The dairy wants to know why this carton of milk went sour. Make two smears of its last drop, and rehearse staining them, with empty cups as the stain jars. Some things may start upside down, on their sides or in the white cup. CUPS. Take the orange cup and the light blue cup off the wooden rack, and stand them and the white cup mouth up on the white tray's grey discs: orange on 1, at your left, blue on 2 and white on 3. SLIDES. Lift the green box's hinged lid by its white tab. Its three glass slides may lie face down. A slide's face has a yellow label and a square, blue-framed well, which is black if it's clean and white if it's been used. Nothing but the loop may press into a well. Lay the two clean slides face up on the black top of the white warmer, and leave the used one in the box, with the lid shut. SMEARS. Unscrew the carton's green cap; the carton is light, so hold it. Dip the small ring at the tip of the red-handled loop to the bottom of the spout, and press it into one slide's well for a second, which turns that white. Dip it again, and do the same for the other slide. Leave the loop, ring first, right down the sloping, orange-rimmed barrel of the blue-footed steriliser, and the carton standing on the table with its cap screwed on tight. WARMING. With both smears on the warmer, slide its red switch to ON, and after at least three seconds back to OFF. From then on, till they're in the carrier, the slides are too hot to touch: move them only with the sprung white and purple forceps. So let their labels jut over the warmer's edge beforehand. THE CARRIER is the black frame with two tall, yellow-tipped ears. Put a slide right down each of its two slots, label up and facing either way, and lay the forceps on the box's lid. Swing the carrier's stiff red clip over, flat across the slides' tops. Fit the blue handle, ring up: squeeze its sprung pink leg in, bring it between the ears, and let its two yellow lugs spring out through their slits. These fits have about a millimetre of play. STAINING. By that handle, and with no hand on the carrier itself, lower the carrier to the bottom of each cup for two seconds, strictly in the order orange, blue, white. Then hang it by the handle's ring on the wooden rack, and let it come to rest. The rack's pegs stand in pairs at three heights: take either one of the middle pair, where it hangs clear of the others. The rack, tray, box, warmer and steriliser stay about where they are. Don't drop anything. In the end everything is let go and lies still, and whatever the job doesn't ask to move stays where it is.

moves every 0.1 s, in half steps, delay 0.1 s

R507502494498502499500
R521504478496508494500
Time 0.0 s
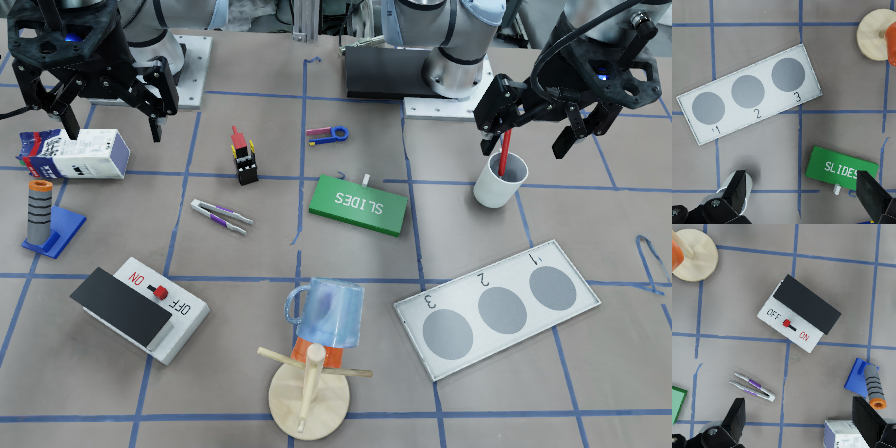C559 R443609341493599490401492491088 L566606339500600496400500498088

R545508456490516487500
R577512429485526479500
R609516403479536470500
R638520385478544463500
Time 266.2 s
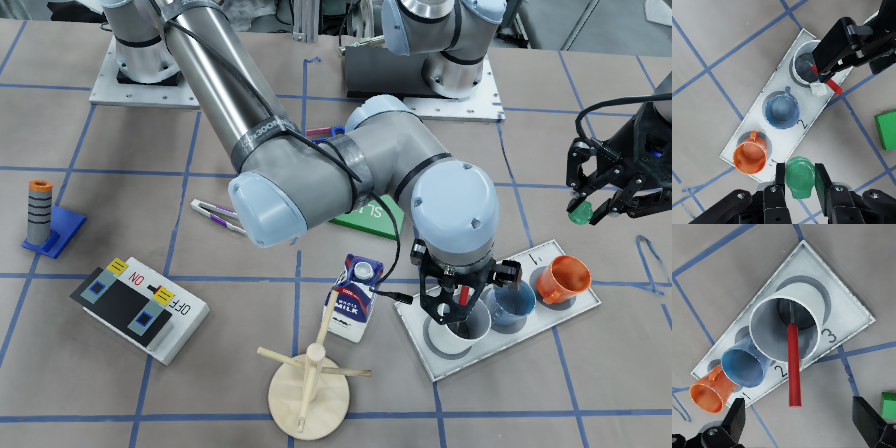C559 R563655320538591519412529538088 L593619328500600500416500554027

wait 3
R504508501498500499460
R506514500498502499460
R508522501498502499460
R509524504
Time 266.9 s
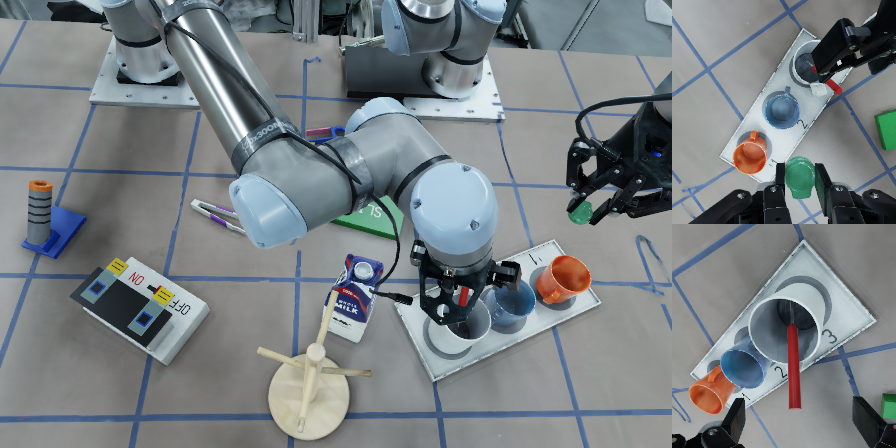C559 R564656320538591518412529538077 L593619328500600500416500554027

R509524504500502500460
R509524504499502502476
R509524504499502502489
R507520503499502502488
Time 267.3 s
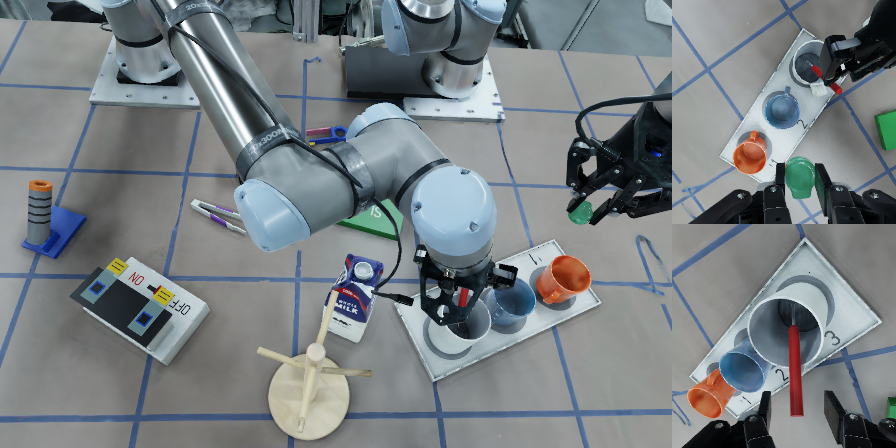C559 R565658320538591517413529539040 L593619328500600500416500554027

R507518503
R507518503
R507516503
R505516504
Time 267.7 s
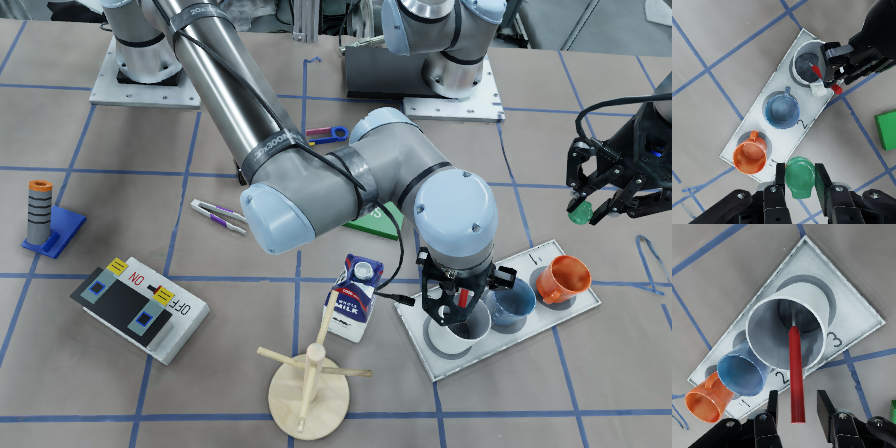C559 R566660320538591517413529539036 L593619328500600500416500554027

R505516504
R505514504
R503514503
R504512501
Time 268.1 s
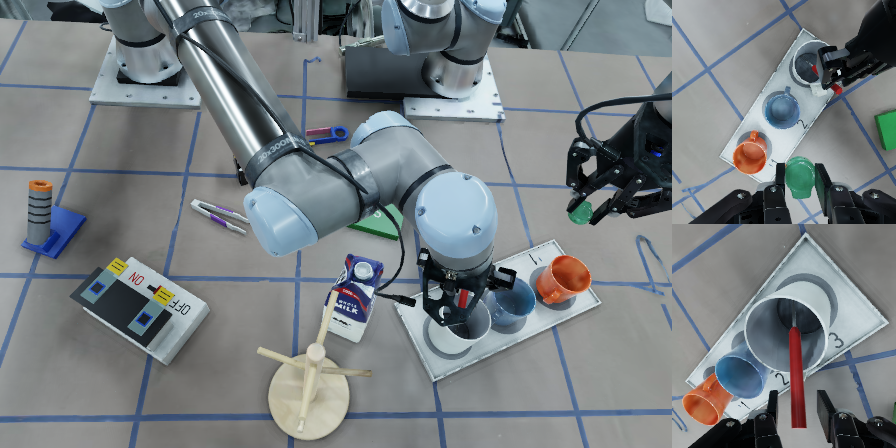C559 R566662321538591517413529539036 L593619328500600500416500554027

R504512501
R504510501
R504510501
R504510501
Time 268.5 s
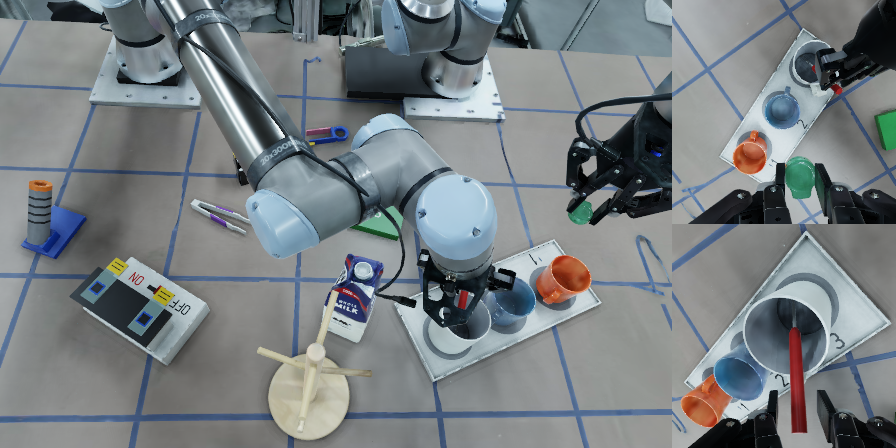C559 R567663321538591517413529539036 L593619328500600500416500554027

R503510503
R503510503
R503510503
R503510503
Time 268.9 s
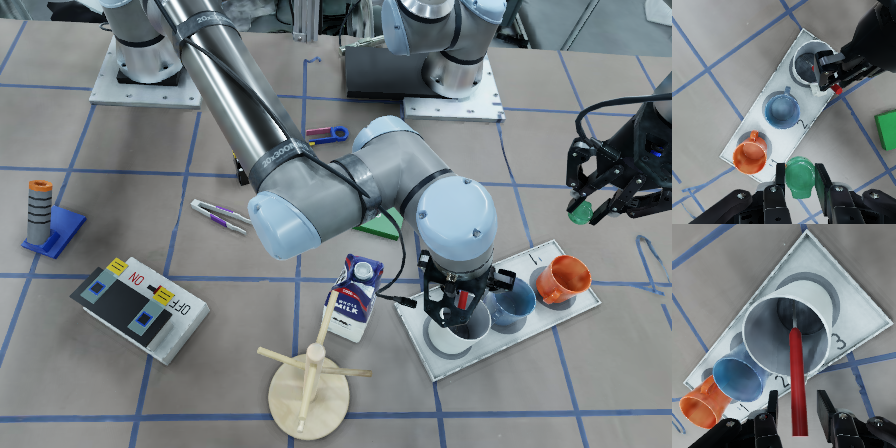C559 R567664321538591517413529539036 L593619328500600500416500554027

R504510501
R502508501
R502506501
R500504500
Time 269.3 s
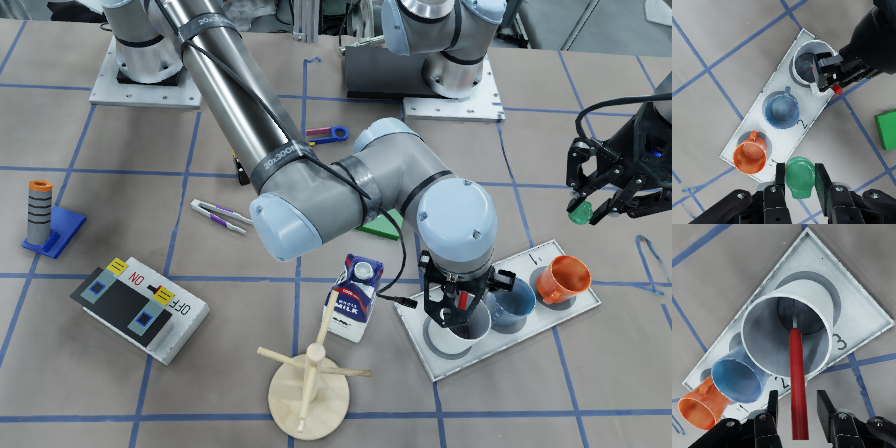C559 R567665321538591517413529539036 L593619328500600500416500554027

hold
hold
hold
R500502500502500501464
R499500502502500501464
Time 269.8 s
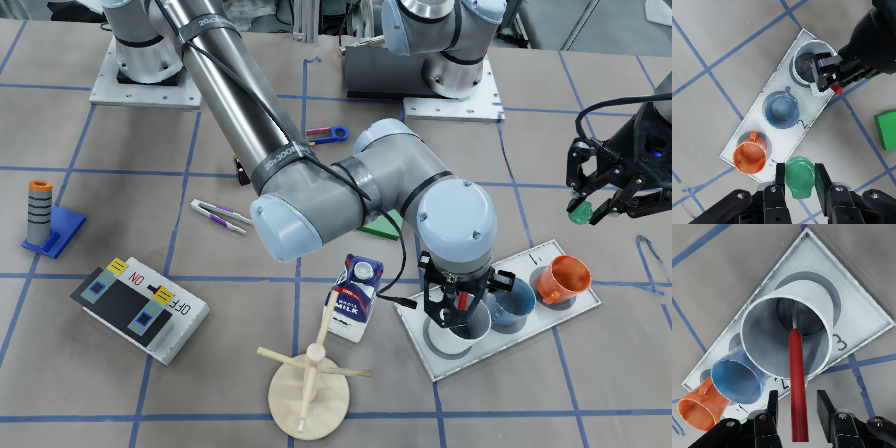C559 R567665321538591517413529539036 L593619328500600500416500554027

R499500502500500500464
hold
R500498500500500500476
R500498500500500500488
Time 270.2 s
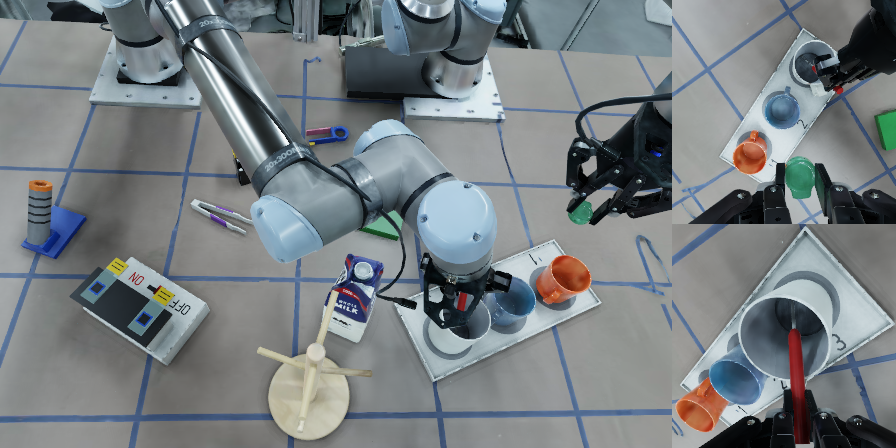C559 R567665321538591517413529539013 L593619328500600500416500554027

R500498500500500500488
R500498500500500500488
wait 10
R501488503
R500476506
R501466509
R500466511
R500462511
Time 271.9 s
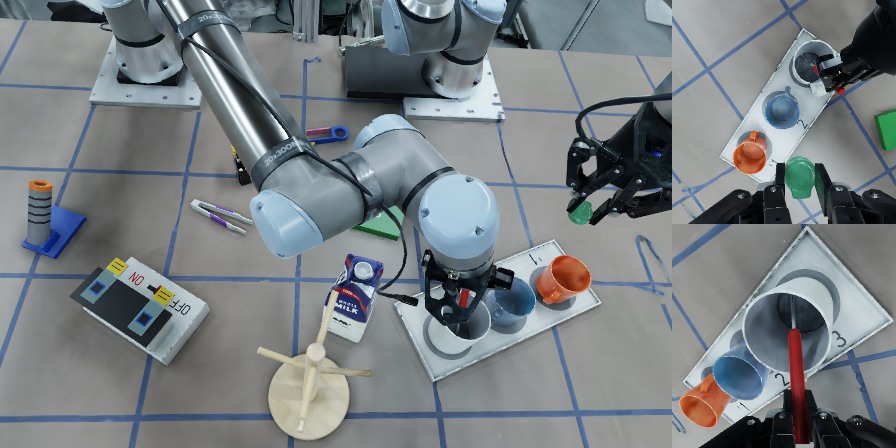C559 R567662322538591517413529539013 L593619328500600500416500554027

R499460513
R499458513
R499456513
R499454514
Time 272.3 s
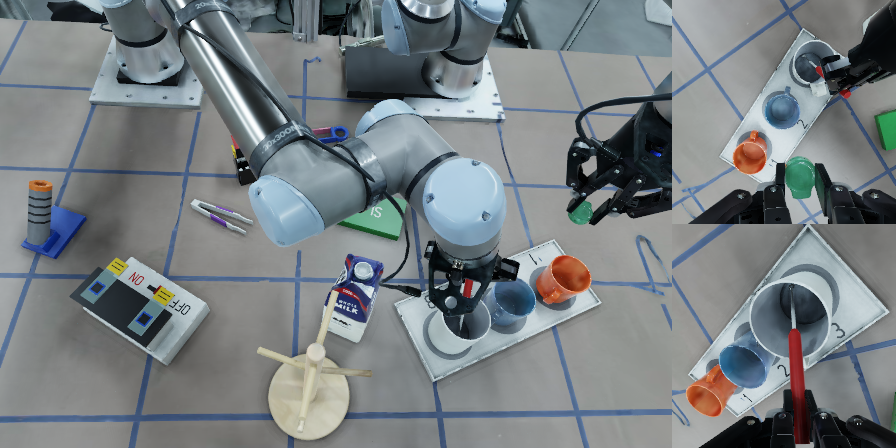C559 R567658323538591517413529539013 L593619328500600500416500554027

R499454514
R499460513
R499460513
R499458513
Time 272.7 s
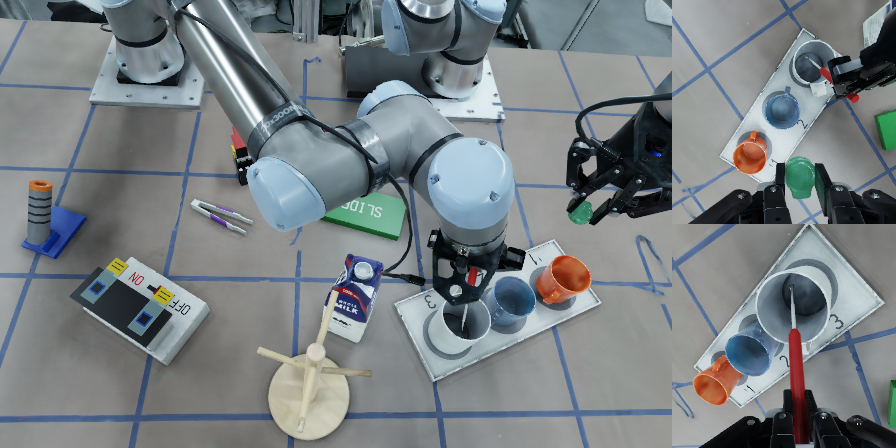C559 R567652325538591517413529539013 L593619328500600500416500554027

R499456513
R501454513
R500454515
R500454515
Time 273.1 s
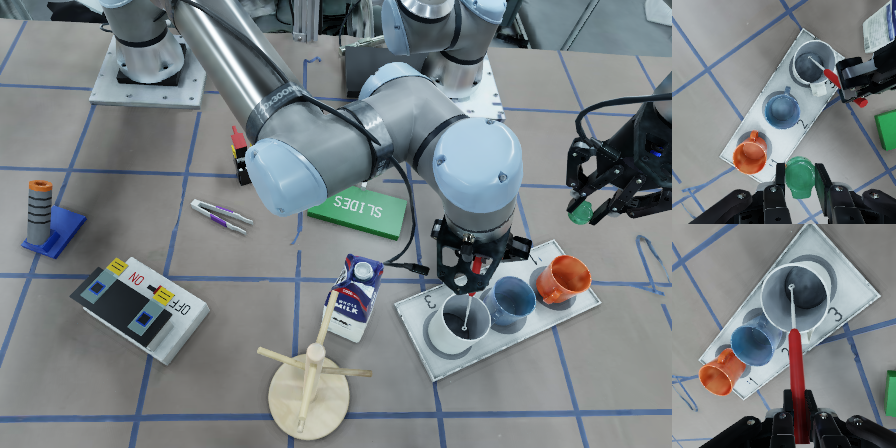C559 R567647326538591517413529539013 L593619328500600500416500554027

R499464513
R499464513
R499464513
R499462513
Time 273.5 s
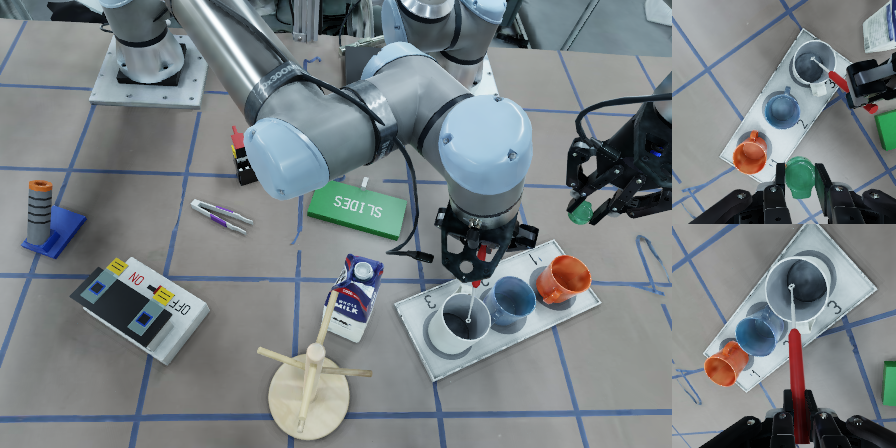C559 R568642327538591517413529539013 L593619328500600500416500554027

R499470508
R500480506
R499488504
R499496502
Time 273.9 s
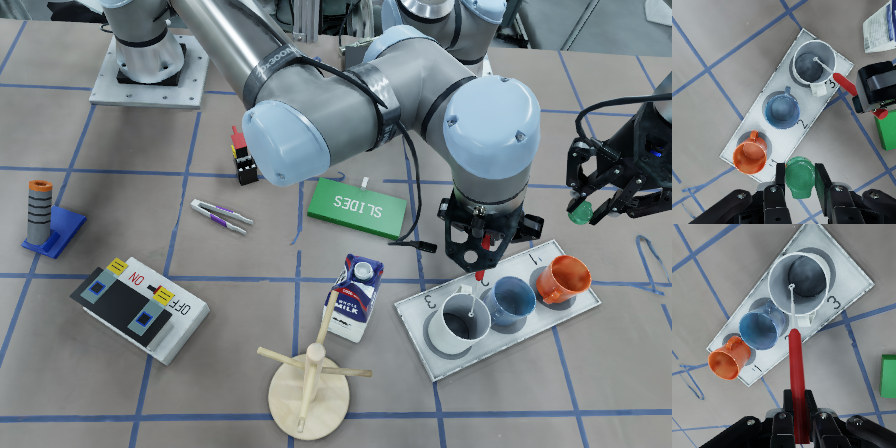C559 R567639329538591517413529539013 L593619328500600500416500554027

hold
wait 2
R488494497504504500490
R461478491516512498490
R419450481533524494490
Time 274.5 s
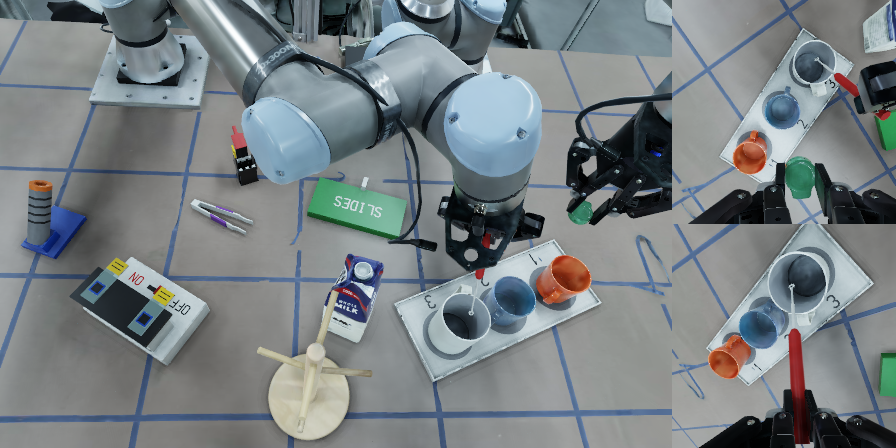C559 R567638329538591518413528540013 L593619328500600500416500554027

R374416470549538489490
R339382462564552485490
R314354459574562482490
R306336458579568480490
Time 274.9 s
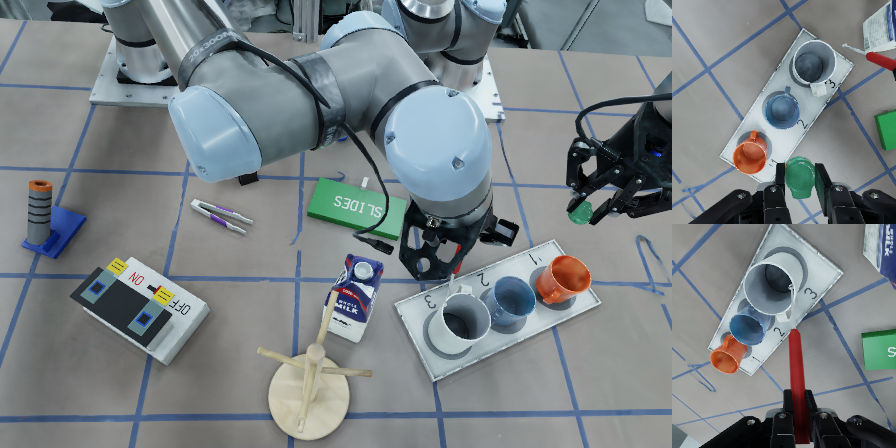C559 R554629326544585528420523556013 L593619328500600500416500554027

R349368468560554483490
R359370470559552482490
R380382472550546483490
R402402476540538486490
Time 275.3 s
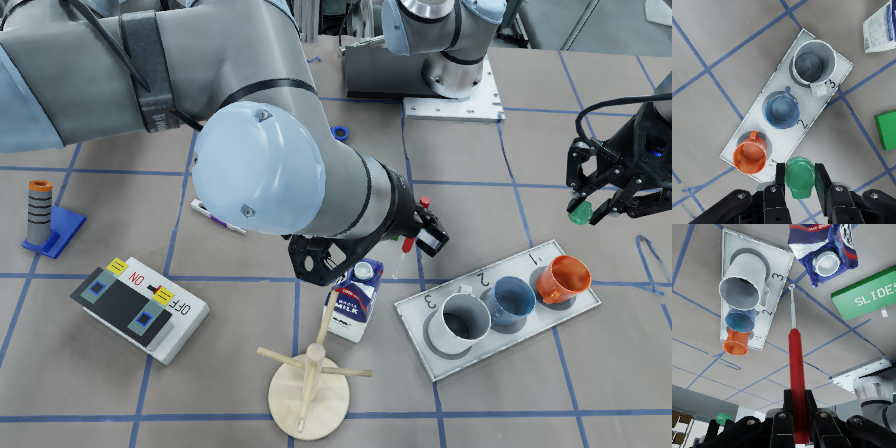C559 R534612322558572538438509578013 L593619328500600500416500554027

R431430484528528489490
R459456490517518494490
R477478493510510495490
R489490496505504498490
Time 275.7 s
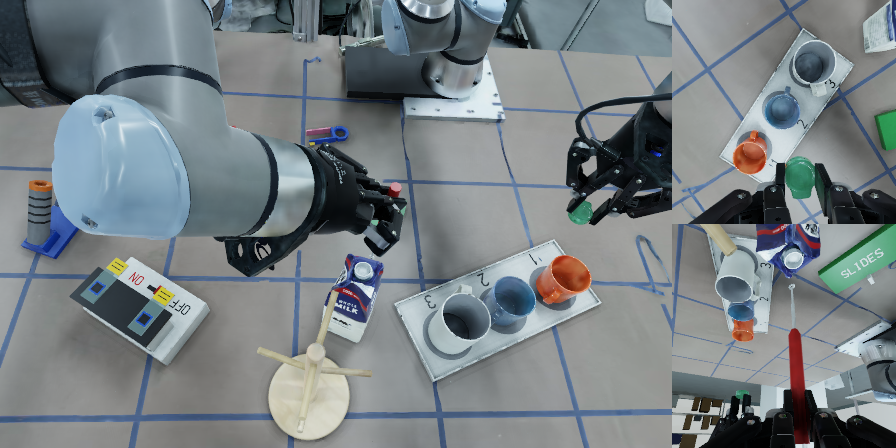C559 R524602319567564539450500586013 L593619328500600500416500554027

R494496498
hold
hold
R499504497
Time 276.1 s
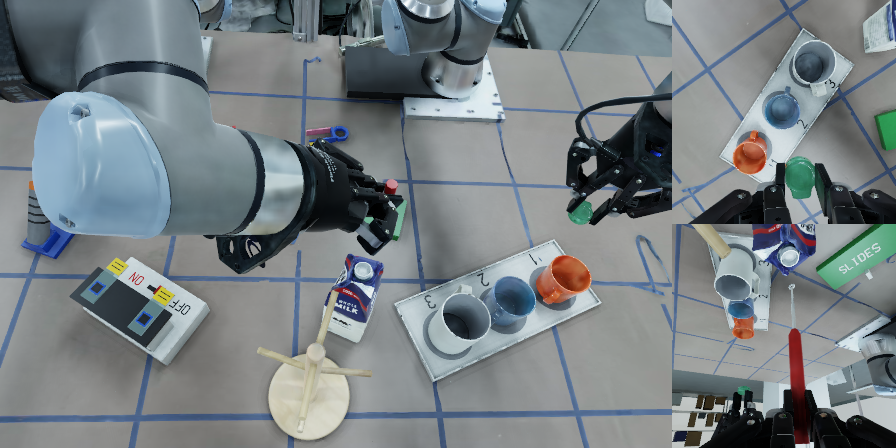C559 R524601319567563539450499587013 L593619328500600500416500554027

R501504498
R501504498
hold
hold
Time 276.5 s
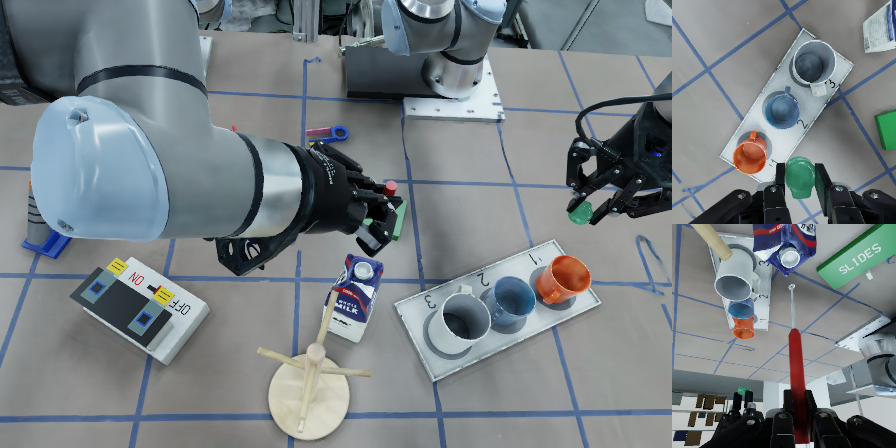C559 R524602319567563539450499587013 L593619328500600500416500554027

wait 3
R500512500
R500524500
R500534500
R499530502
R501528503
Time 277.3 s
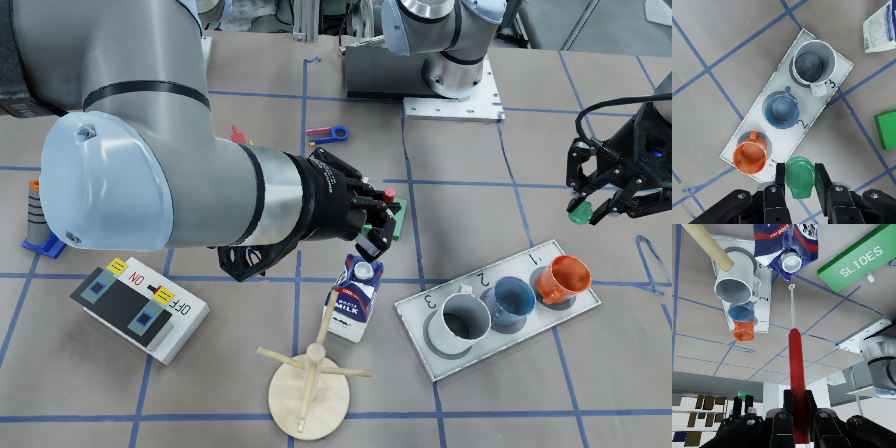C559 R524604319567563539450499587013 L593619328500600500416500554027

R501528503
R499528502
R499528502
R499526502
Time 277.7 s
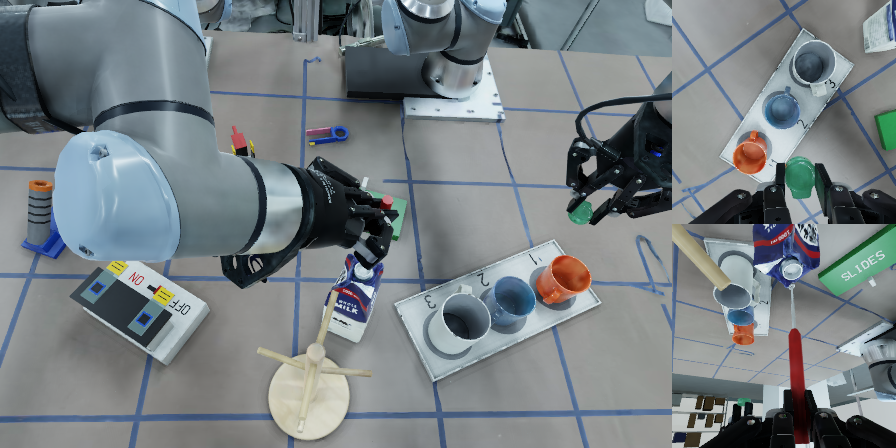C559 R524608319567563539450499587013 L593619328500600500416500554027

R499524502
R499522502499502502490
R499520502
R499516502
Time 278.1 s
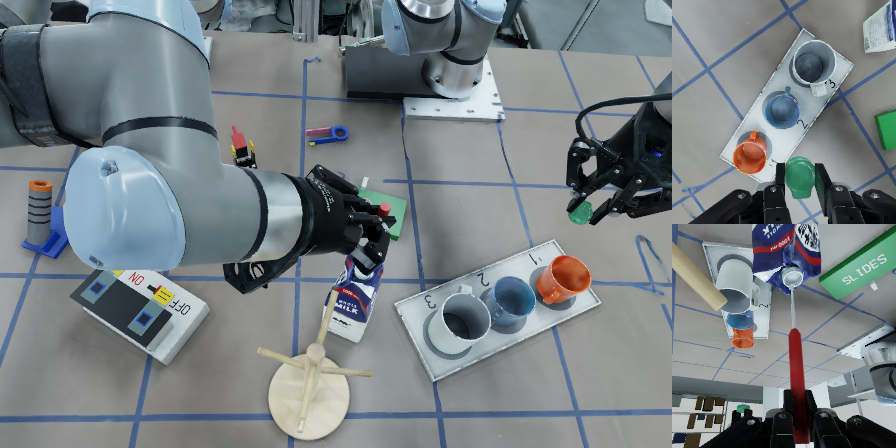C559 R524611319567563539450499587013 L593619328500600500416500554027

R499514502
R499510502
R499510502
R499508502
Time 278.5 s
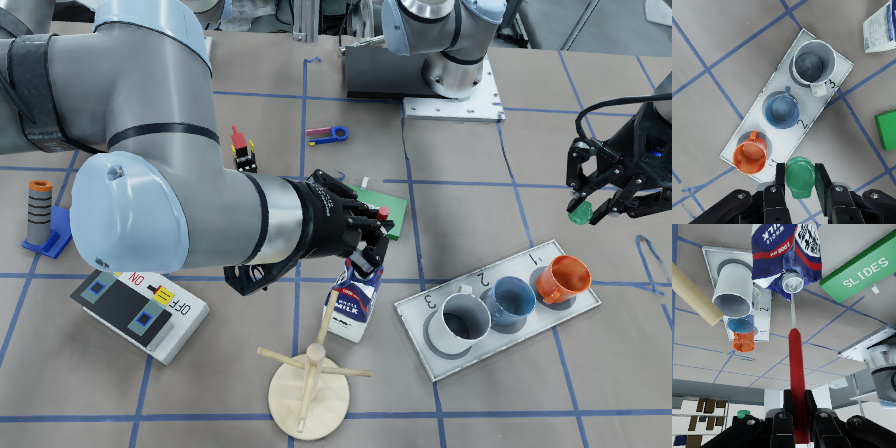C559 R524614319567563539451499587013 L593619328500600500416500554027

R499508502
R499508502
R501508503
R501506503
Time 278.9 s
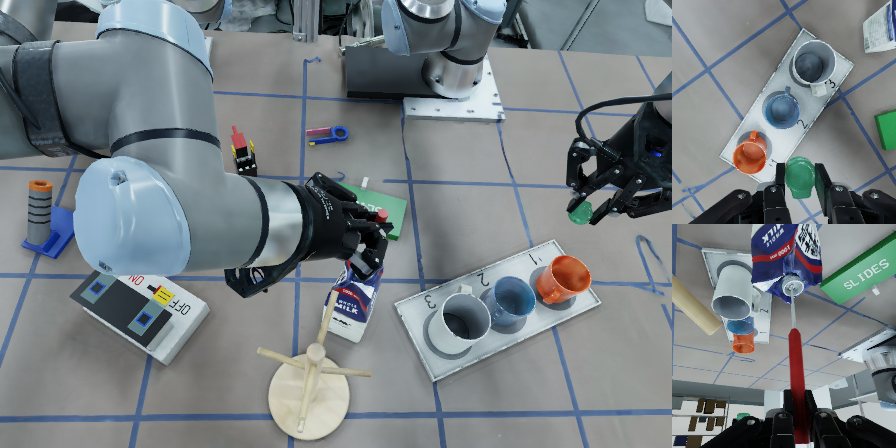C559 R524615319567563539451499587013 L593619328500600500416500554027

R499506502
R499506502
R499506502
R499506502
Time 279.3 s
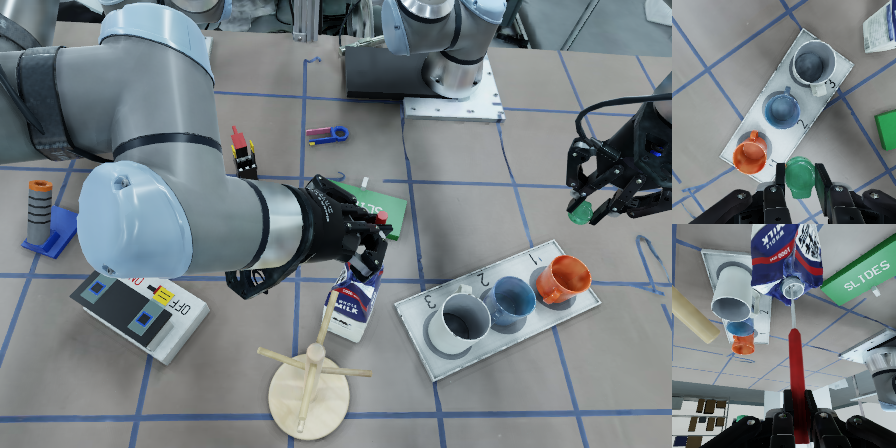C559 R524616319567563539451499587013 L593619328500600500416500554027

R499506502
R500506500
R500506500
R499506502
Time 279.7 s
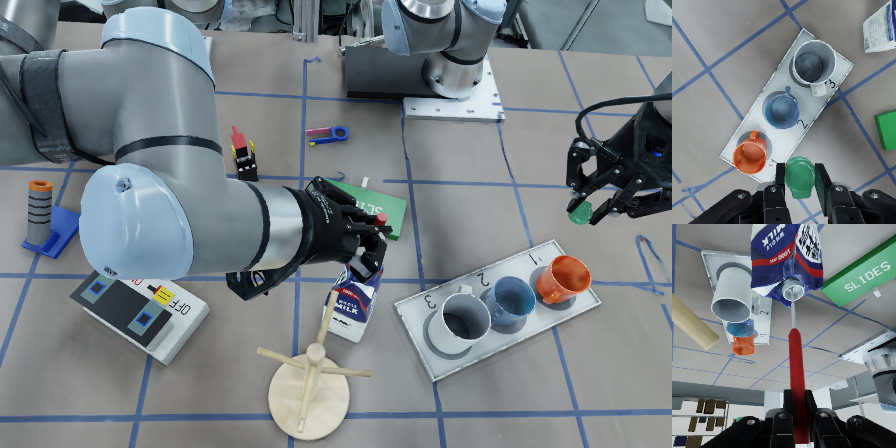C559 R524617319567563538451499587013 L593619328500600500416500554027

R499506502
R499506502
R499506502
R499506502
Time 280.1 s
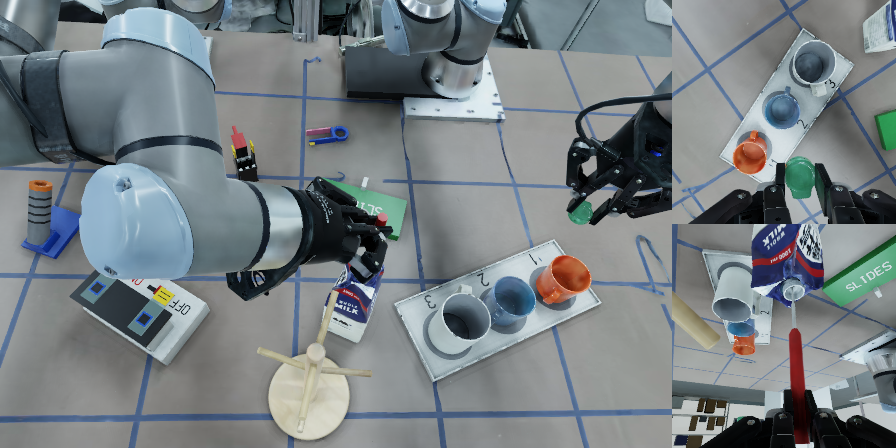C559 R524617319567563538451500587013 L593619328500600500416500554027

R499506502
R499506502
R499506502
R499506502
R499506504
R497506503
R497506501
R497506503
R497506501
R497494501
R497482501
R497470501
R499470502
R499464502
R499462502
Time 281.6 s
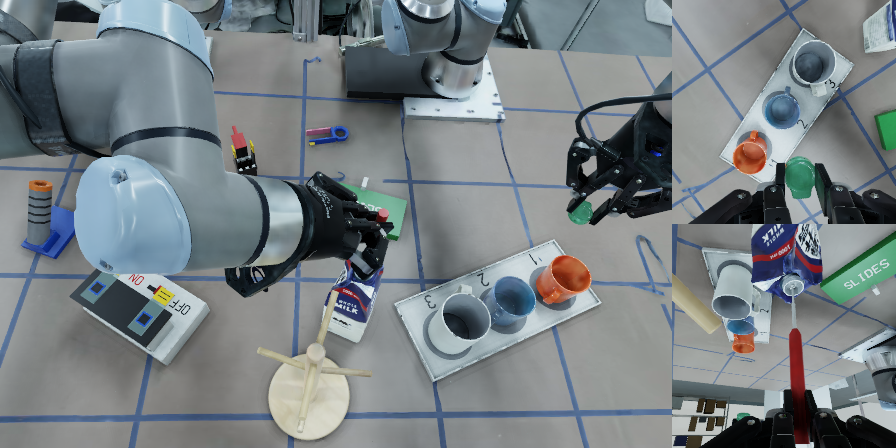C559 R524614319567563538451499587013 L593619328500600500416500554027

R500458500
R500454500
R500452500
R500462500
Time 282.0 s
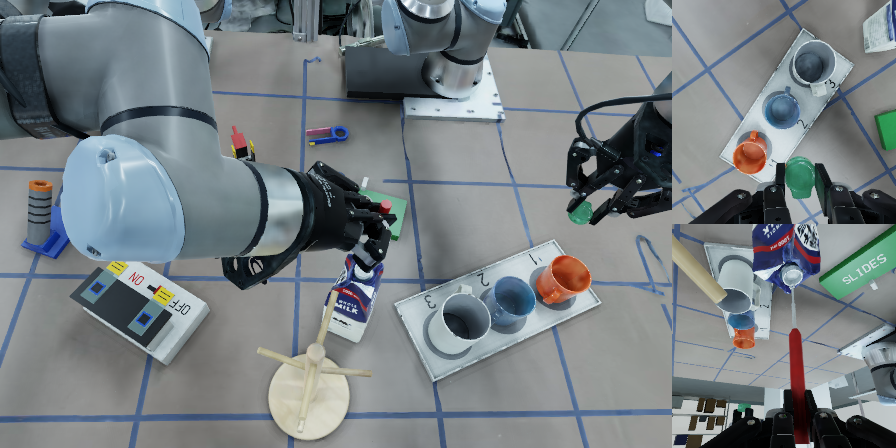C559 R524609319567563538451499587013 L593619328500600500416500554027

R500462500
R499460502
R499462502
R499470502
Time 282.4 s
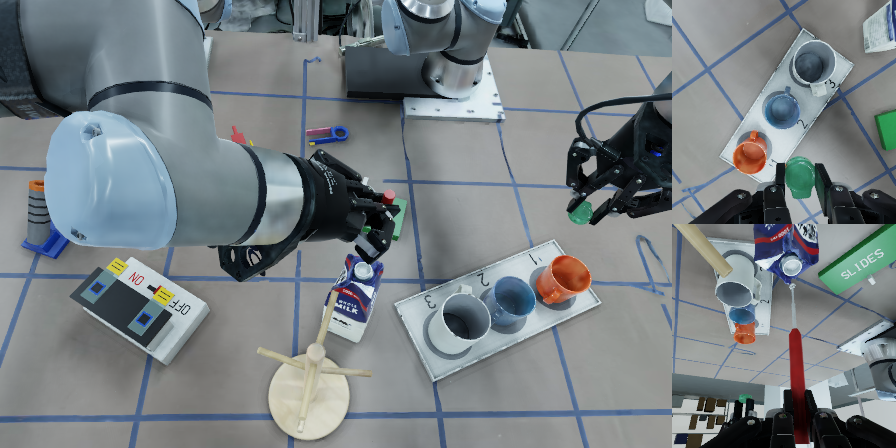C559 R524604319567563538451499587013 L593619328500600500416500554027

R500480500
R500490500
R500496500
hold
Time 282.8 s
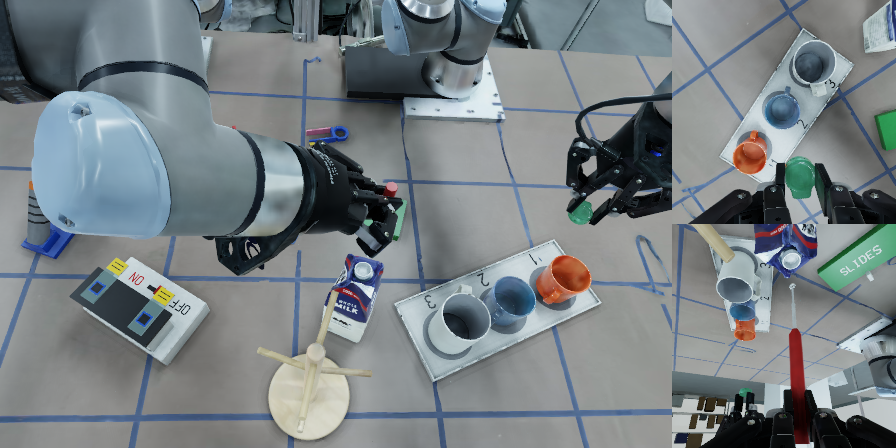C559 R524602319567563538451499587013 L593619328500600500416500554027

hold
hold
R452508479
R341524439499502504490
R232538411498502506490
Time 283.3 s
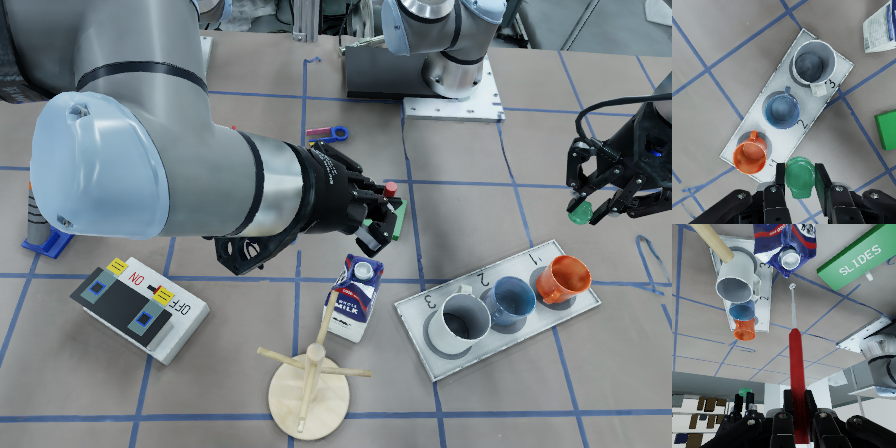C559 R522602318567563539451499587013 L593619328500600500416500554027

R252534421498502506490
R309526444
R335520461
R389512476
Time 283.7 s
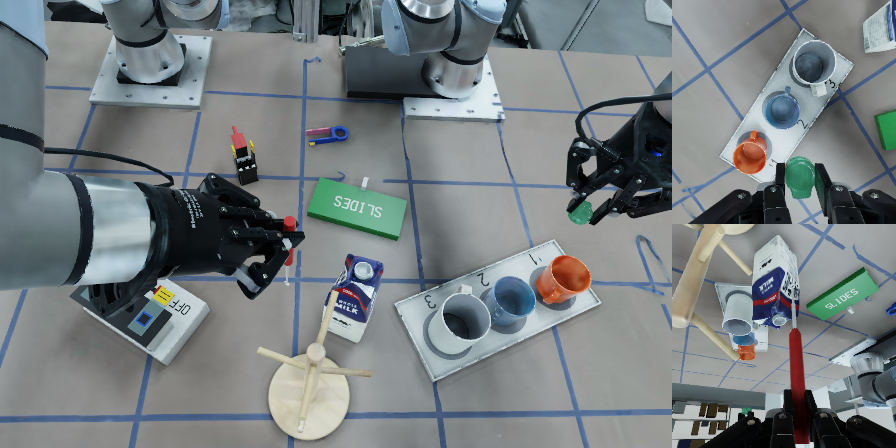C559 R493606308566565537452498588013 L593619328500600500416500554027

R424508485
R454504491
R476502495
R488502497
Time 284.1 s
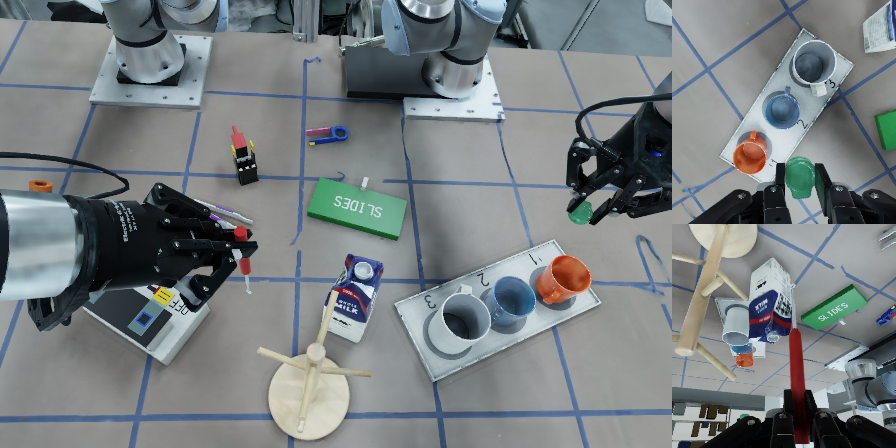C559 R484607307566565537452498588013 L593619328500600500416500554027

R494502500
hold
hold
hold
